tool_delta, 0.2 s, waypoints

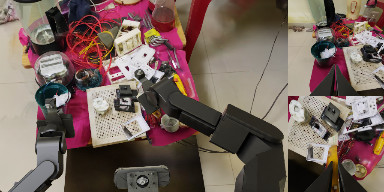R 18 959 624, -21 92 32, 79 -3 61, 11. L -261 892 549, -5 41 91, 100 0 6, 2. Camera 1094, 0 83 57, 100 0 0

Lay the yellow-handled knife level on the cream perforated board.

R531425510504500486493 L500500500500500500501
